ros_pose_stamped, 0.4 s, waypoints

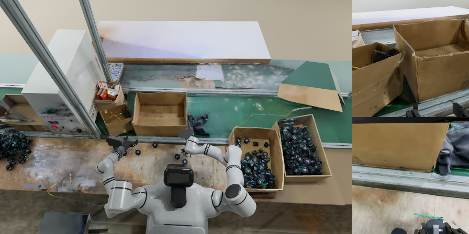R 378 -50 48, 27 4 -96, 14 -99 0, 34. L 421 328 111, 77 -21 -60, -28 -96 -2, 66. Camera -152 6 1323, 53 2 -85, 3 -100 0
right_pose: {position: {x: 0.3784, y: -0.0504, z: 0.0477}, orientation: {x: -0.988, y: -0.067, z: -0.139, w: 0.011}}
right_gripper: {position: 0.0342}
left_pose: {position: {x: 0.4214, y: 0.3284, z: 0.1110}, orientation: {x: 0.884, y: -0.130, z: 0.445, w: 0.054}}
left_gripper: {position: 0.0656}

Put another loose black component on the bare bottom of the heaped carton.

right_pose: {position: {x: 0.3701, y: -0.1570, z: 0.1615}, orientation: {x: -0.988, y: -0.053, z: -0.143, w: 0.005}}
right_gripper: {position: 0.0000}
